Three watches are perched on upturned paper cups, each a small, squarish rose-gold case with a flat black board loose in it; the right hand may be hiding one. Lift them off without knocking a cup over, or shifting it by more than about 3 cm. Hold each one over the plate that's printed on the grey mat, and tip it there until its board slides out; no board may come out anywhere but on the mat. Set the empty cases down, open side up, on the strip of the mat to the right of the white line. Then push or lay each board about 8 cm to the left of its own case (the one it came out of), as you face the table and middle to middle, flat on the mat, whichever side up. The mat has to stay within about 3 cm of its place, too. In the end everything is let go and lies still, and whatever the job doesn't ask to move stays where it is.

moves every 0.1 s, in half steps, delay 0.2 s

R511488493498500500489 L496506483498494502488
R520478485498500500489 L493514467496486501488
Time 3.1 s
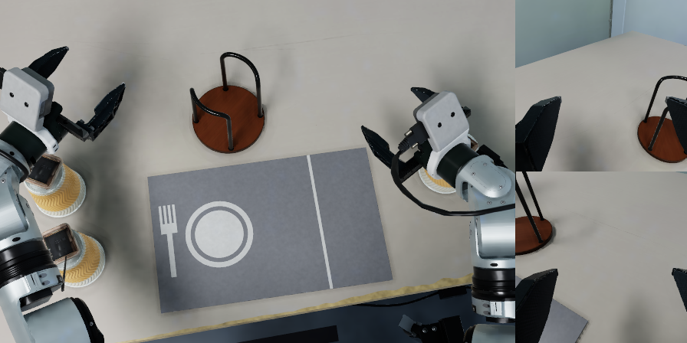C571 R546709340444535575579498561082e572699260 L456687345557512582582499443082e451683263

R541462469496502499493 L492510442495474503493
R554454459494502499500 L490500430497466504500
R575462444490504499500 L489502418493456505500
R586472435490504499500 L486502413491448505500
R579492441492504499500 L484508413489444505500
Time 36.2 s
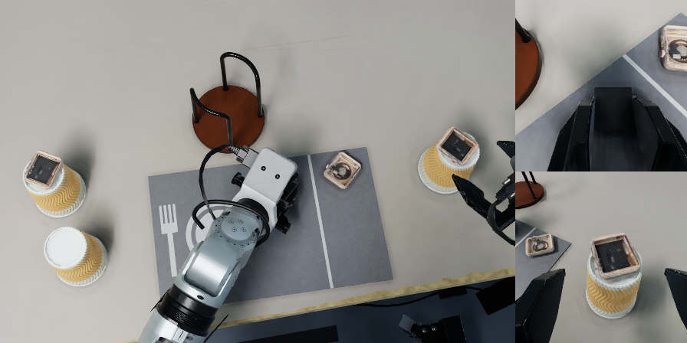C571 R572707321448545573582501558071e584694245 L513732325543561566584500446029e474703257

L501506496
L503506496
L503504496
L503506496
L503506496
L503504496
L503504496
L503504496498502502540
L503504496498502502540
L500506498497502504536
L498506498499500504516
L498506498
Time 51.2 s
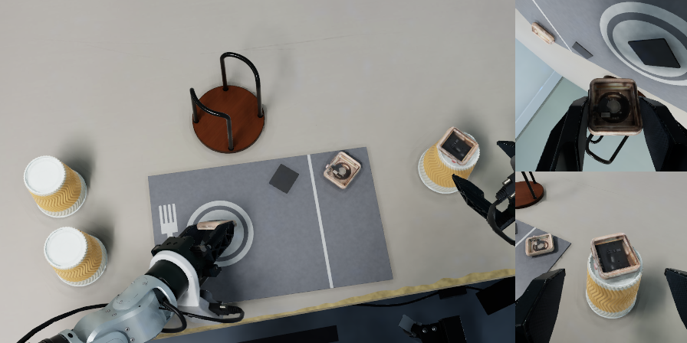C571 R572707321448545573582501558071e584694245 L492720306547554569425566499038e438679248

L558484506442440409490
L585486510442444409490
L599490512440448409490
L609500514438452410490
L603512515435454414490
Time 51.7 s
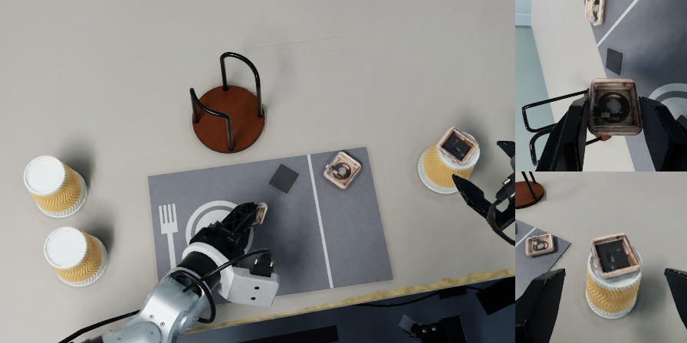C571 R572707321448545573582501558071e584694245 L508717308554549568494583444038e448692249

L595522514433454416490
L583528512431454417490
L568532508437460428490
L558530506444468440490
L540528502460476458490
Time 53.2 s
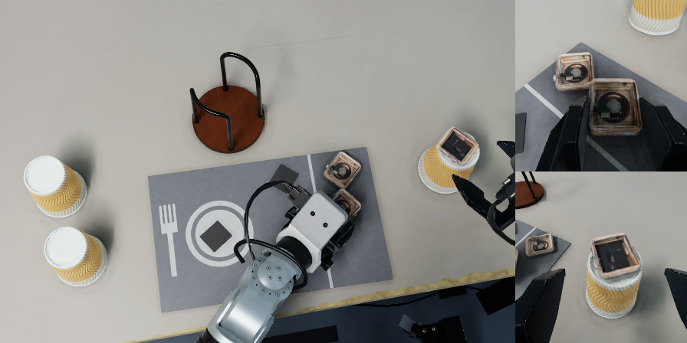C571 R572707321448545573582501558071e584694245 L532728312561546565572501431038e481709246

L522490489501506496490
L522490489501506496490
L522488489503506496490
L522488489503506496490
L524488489503506496490
L522488489503506496490
L526494490503506496490
L527498492503506496490
L527504492503506496490
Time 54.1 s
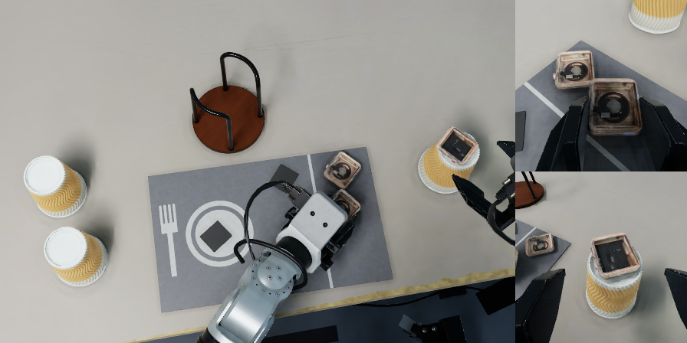C571 R572707321448545573582501558071e584694245 L532728312561546565573501431038e481709246

L528506490503506496490
L526502490503506496490
L524500489503506496490
L524496487501506496490
L524494487501506496490
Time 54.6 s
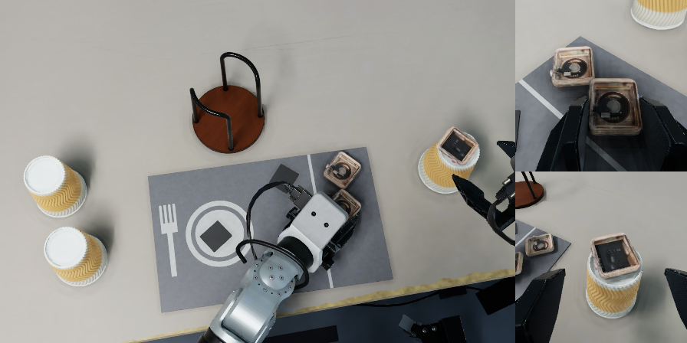C571 R572707321448545573582501558071e584694245 L533731313561546565573501431038e481709246

L522492487501506496490
L522492487501506496490
L524492487503506496490
L522492487503506496490
L522492487501506496490
L522492487500506498490
L522492487500506498490
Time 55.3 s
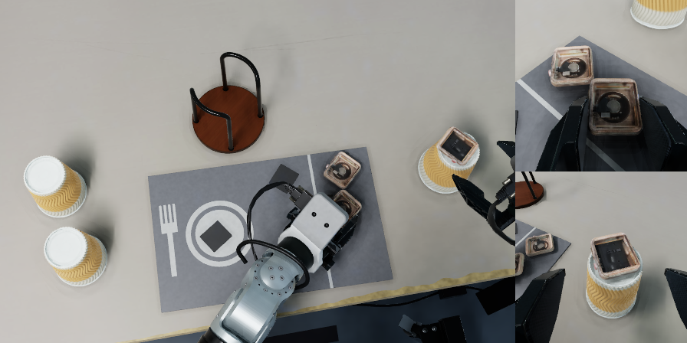C571 R572707321448545573582501558071e584694245 L533731313561546565573501431038e481709246

L524490487503506496490
L524488487503506496490
L524488489503506496490
L524488487503506496490
L524488487503506496490
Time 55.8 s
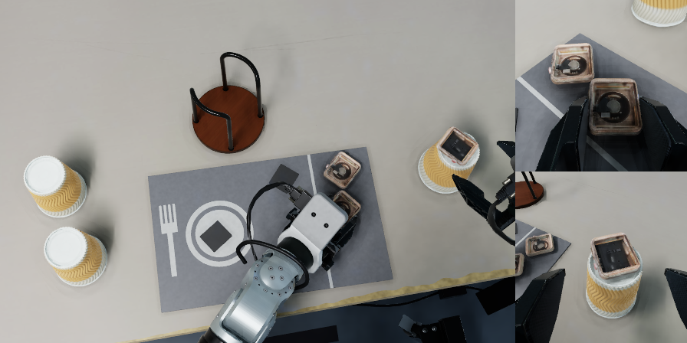C571 R572707321448545573582501558071e584694245 L533731313560546565573501432038e481709246

L530486486503508496490
L535486483503508496490
L537488481503506496490
L537490481503506496490
L531490484503506496490
L526492486502506498490
L524490487503506496490
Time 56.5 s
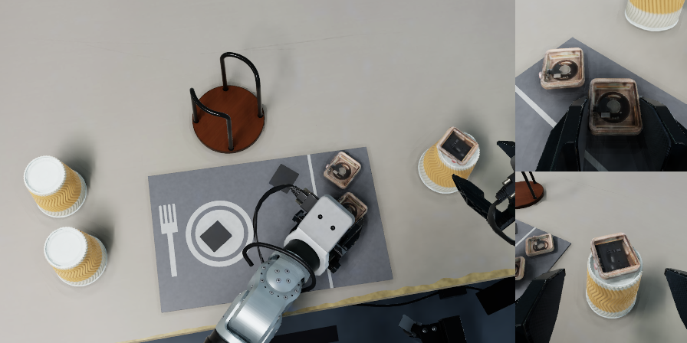C571 R572707321448545573582501558071e584694245 L535731312561546565573500431038e482709246

L522492487503506496490
L522492487503506496490
L522492487502506498490
L522492489500506498490
L522492487500506498490
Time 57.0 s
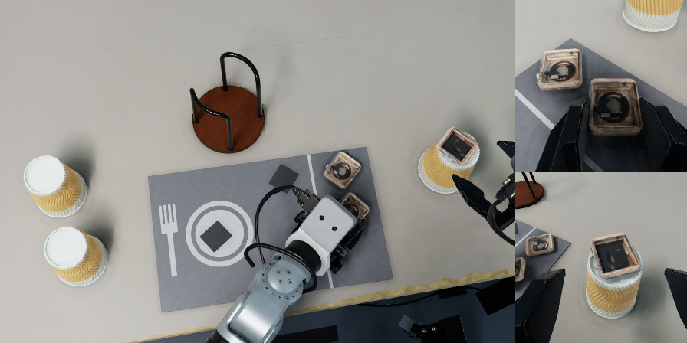C571 R572707321448545573582501558071e584694245 L535730312561545565573500431038e482709246

L522490489502506498490
L522490487503506496490
L522490487503506496490
L522488489503506496490
L522488489503506496490
L524488487503506496514
L524488489502506498514
L524488489502506498512
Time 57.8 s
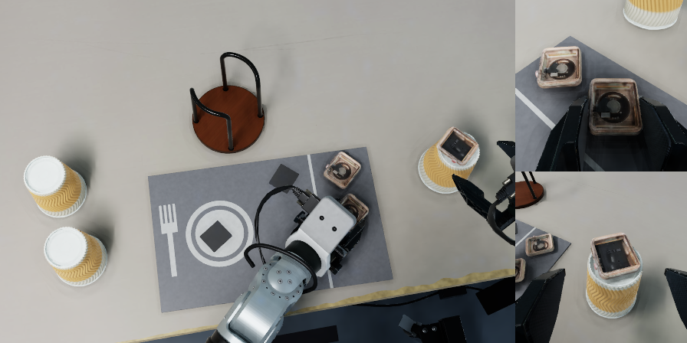C571 R572707321448545573582501558071e584694245 L535731312561546565573500431038e482709246

L522490487502506498500
L522490487503506496500
L522488487503506496500
L522488489503506496500
L510474485503506496500
L501460480502508498500
L467454475500508500500
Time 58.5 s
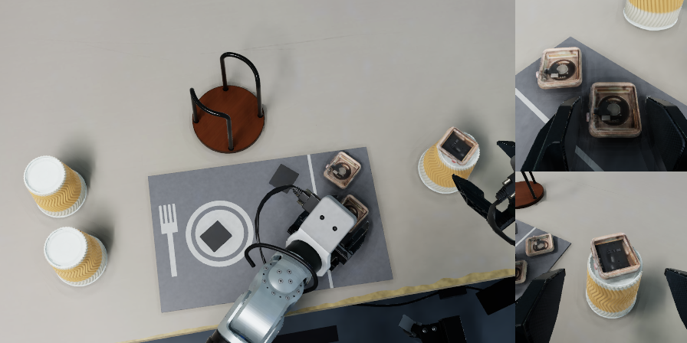C571 R572707321448545573582501558071e584694245 L535730312561546565573500432050e481709246

L441460473496508501500
L409472471492508503500
L397480469487508504500
L385490470485508506500
L387494470485510506500
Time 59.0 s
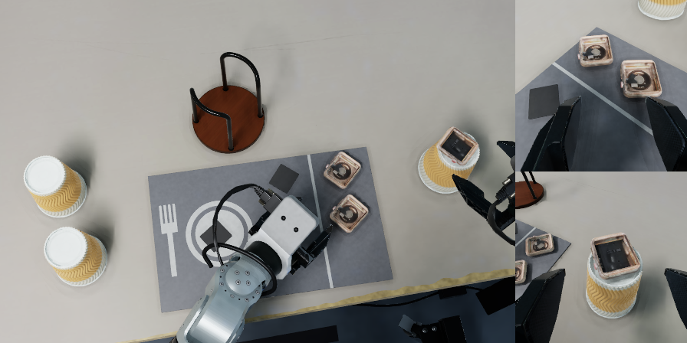C571 R572707321448545573582501558071e584694245 L516725309558553562572503431050e470708245

L400496476487508504500
L416496480492506503500
L442494484494506499500
L453494487496506499500
L473496490
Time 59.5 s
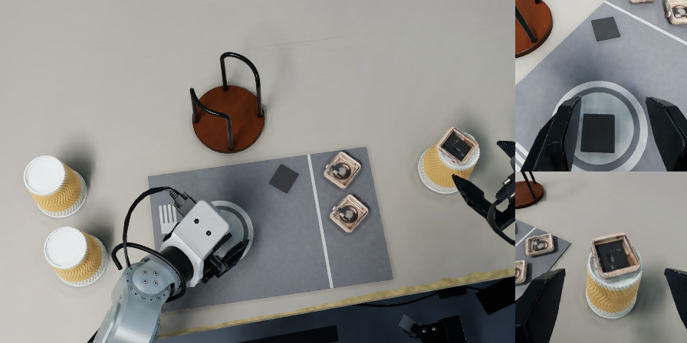C571 R572707321448545573582501558071e584694245 L492725305556562555570501428050e454703241

L481498491
L497500492
L503502494
L507504495
L507504495
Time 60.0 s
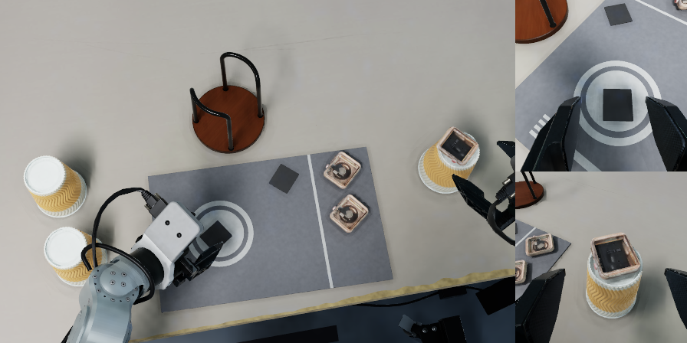C571 R572707321448545573582501558071e584694245 L487724304557562554569500427050e449701239

L507504493
L507502493
L507502495
L507500497
L507500497
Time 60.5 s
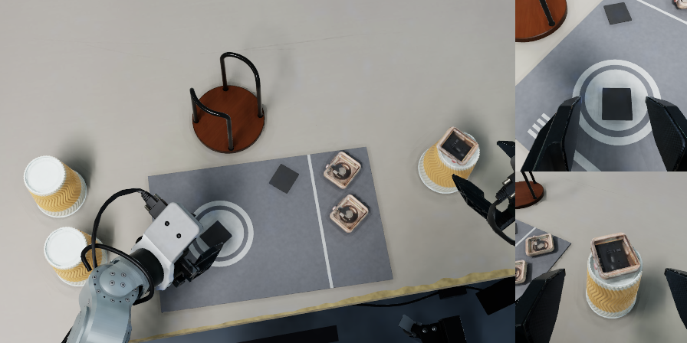C571 R572707321448545573582501558071e584694245 L487724304558562554568499427050e450701239

L507500497
L507500497
L507500497
L505500497
L505500497
L505500497
L505502497
L505502497
L503502496
L505502497
L503502496
L502502498
L504502499
L502502498
L502502498
L508512501
L512522504
L514534504
L511540506
L506538503
L504532503
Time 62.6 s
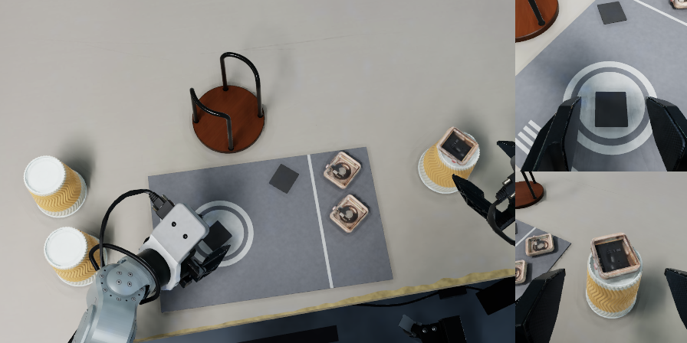C571 R572707321448545573582501558071e584694245 L490728304559561553568498426050e451702239

L502524500
L502516500
L500510498
L500508498
L500506498
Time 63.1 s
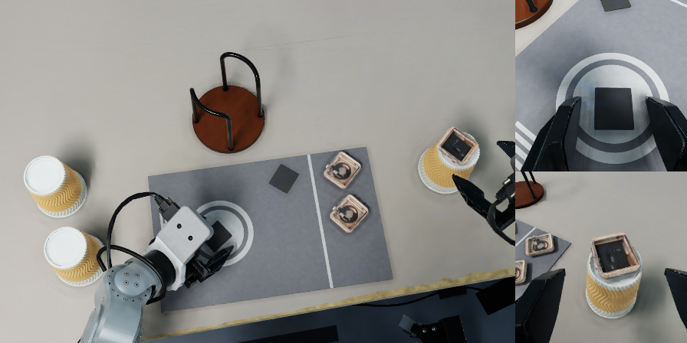C571 R572707321448545573582501558071e584694245 L490732305559561553568498427050e452703238

L500506498
L502504498
L502504498
L502504498
L500504498
L500504498
L500504498
L501504496
L500504498
L500504498
R495502505500494500500 L500506498498502502460
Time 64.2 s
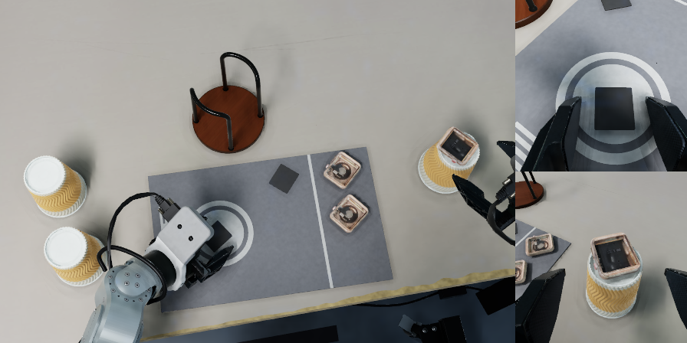C571 R572707321448545573582501558071e584694246 L490732305559561553568499426050e452703238

R493502509500486500500 L500506498498502502460
R488506516500474500500 L501506496498500502463
R489510519498464500500 L501506496498500502472
R490516517498464500500 L501506496498500502472
R492520511496470499500 L501506496498500502472
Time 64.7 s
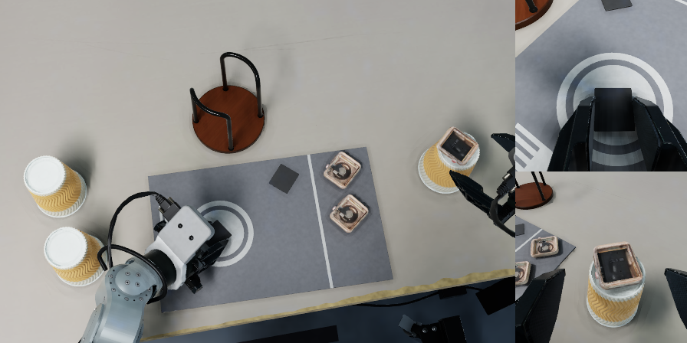C571 R570706324438543566573501568071e584692250 L490732305559561553568499426029e452703238

R491526507496480497500 L501500496
R490524511496490497500 L501494496
R491520509 L501484496
R489516507 L500474498
R493508503 L500472500
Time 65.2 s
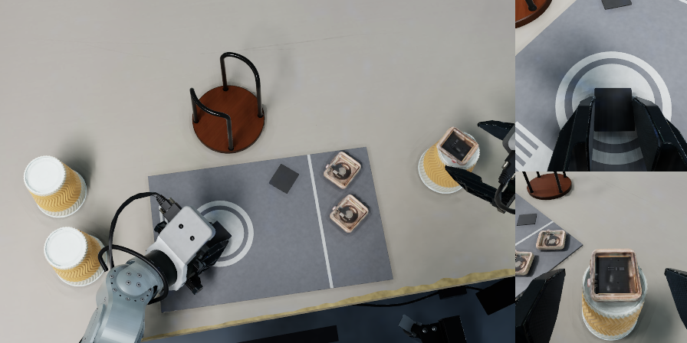C571 R568710327431545556564502577071e582690258 L490732304558563553568499427029e452703239

R493502503 L500478500
R496498501 L500488500
R496498501 L500492500
R496498501 L502494500
R496498501 L502494500
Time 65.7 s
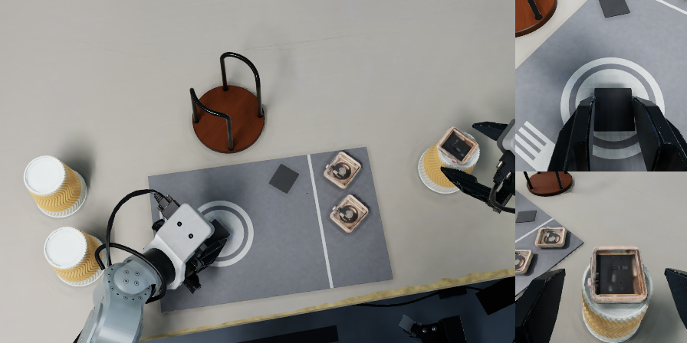C571 R568711327430545556563502577071e582690258 L490729304557563553568500427029e451702239

R496498501 L502496500
R496498501 L502494502
R496498501 L502494502
R496498501 L502496502
R496498501
R496498501
R496498501
hold
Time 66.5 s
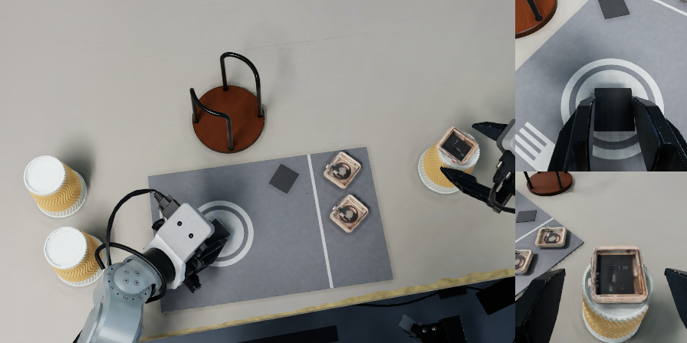C571 R568711327430545555563502578071e582690258 L490729304557563553568500427029e451702239

hold
hold
hold
hold
R500500502502498500460 L514490502
R499500504502498500460 L528482504
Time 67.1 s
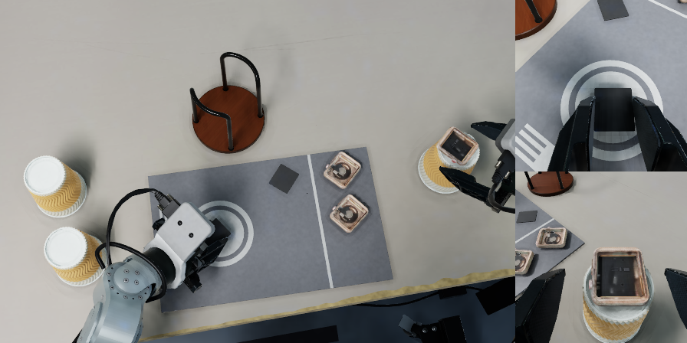C571 R567711327430545555563502578071e581690259 L490728305558562553568499426029e452702241

R501502504500500500460 L557476508
R502506500498502500462 L580478507
R502506498498502500464 L596494510
R502504498498502500464 L602512508
R502498498498500500464 L582536508
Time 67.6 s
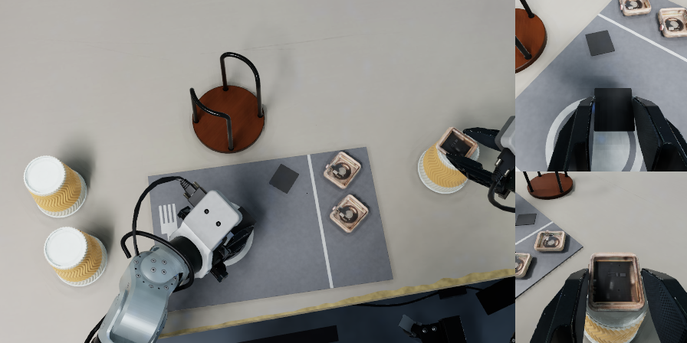C571 R567710328430544556562501578038e581690259 L503723308559560553567499426029e458704246

R502490498 L555550508497500506490
R504476499 L532548505
R504462499 L520542503
R504464501 L510530499
R502470500 L506520499
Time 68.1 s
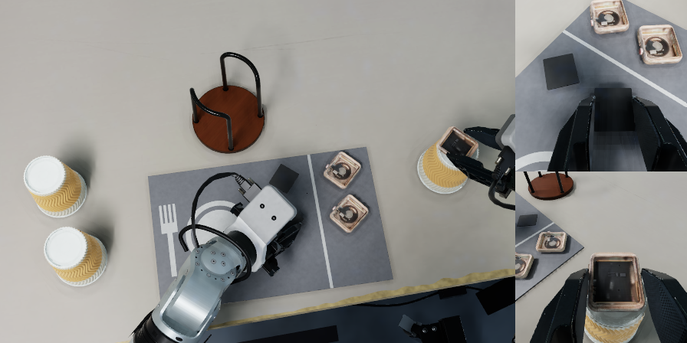C571 R567707328430545555562501578038e582688259 L515731309558562552568498426029e467706250

R502482500e511484495 L506508499
R504488501e509486495 L507504497
L505504497
R502504500 L505502497
R506502501 L505502497
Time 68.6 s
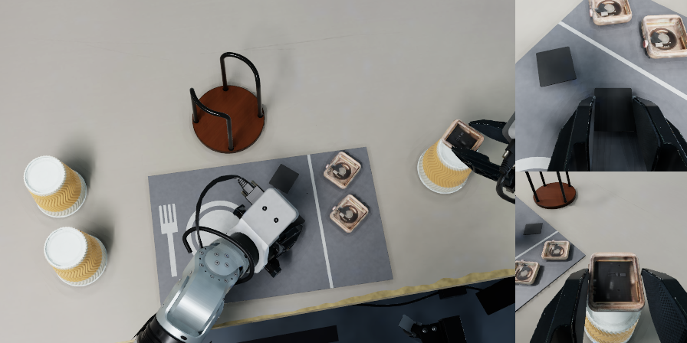C571 R566704327429545554561501579038e583686259 L515732310558562552568498426029e467706250

R506502501 L505502497
R504500501 L505502497
R504500501 L505502497
R504500501 L503502496
R504500501
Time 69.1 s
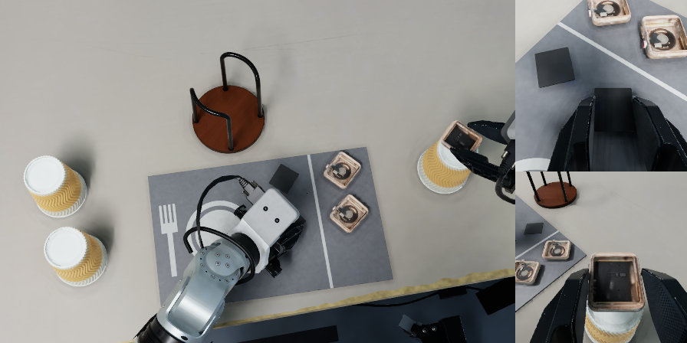C571 R567704327429545555562501579038e583686259 L515732309558562552567499426029e467706250

R504500501
R504500501
R504500501
R504500501 L502502498500500500524
R504500501 L500502498500500500524
R504500501 L500502500500500500520
hold
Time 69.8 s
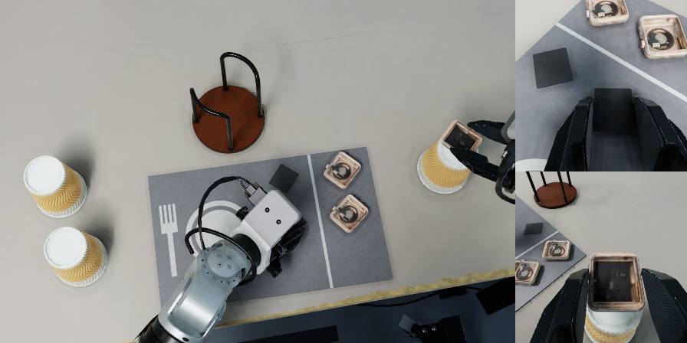C571 R567704327429545555562501579038e583686259 L516732309559562552567499426048e468706249

L496502501
L496502501
L496502501
R481502493
R460506486
R421502477500496500490 L488484496
R395494473500496500490 L479468493
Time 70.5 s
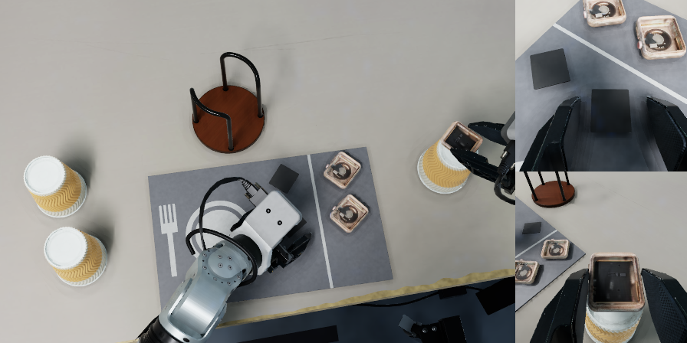C571 R563706326430546555563502578038e583688257 L516732309559562552567499426051e466706249

R372490466498494498490 L452448483500496500500
R360492460499494496490 L435438477
R355504455497492495490 L406434468501494496500
R353516453495492493490 L390436464501492496500
R357528453495492493490 L378438462503490494500
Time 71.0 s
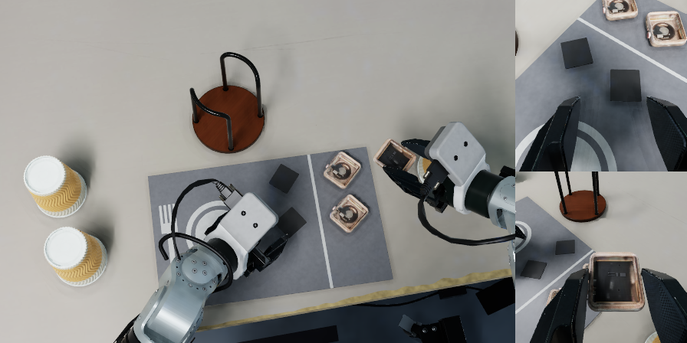C571 R536705319429547552560502580038e578695256 L501723305555564554570500429051e458703245

R359540452495492491490 L378438466503490494500
R363554452508482483490 L381442471505490495500
R365558455524474473490 L389440474507492495500
R382556463546460460490 L406448479507494495500
R388544464561450456490 L421452487507496497500
